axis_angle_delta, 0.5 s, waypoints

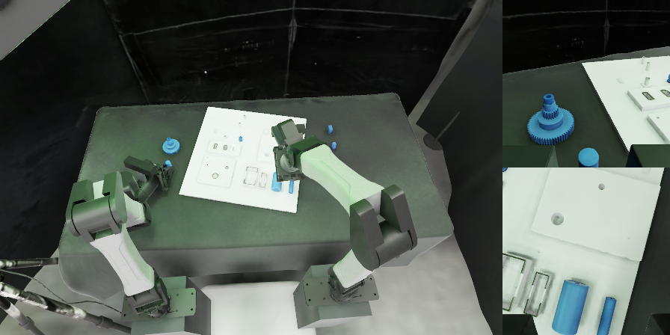R 312 -136 81, 42 4 -91, 4 -100 -2, 29. L 420 246 21, 88 -45 -17, -45 -89 1, 13. Camera -117 -12 889, 51 -2 -86, -7 -100 -2

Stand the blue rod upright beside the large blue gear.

right position: -2.1 -1.3 0.0; rotation: -0.07 0.21 -0.98 14.0; gripper: 2.9
left position: 0.0 0.6 -0.3; rotation: -0.12 -0.56 0.82 2.5; gripper: 0.6
